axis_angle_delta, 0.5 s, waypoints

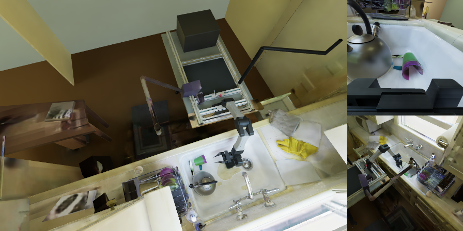R 403 -228 -112, -8 -94 -33, -100 7 6, 40. Camera 452 -618 1313, -36 12 -93, 31 95 0

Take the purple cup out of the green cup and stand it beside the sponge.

position: 0.1 -7.1 -2.1; rotation: 0.07 -0.60 -0.80 2.0; gripper: 4.2
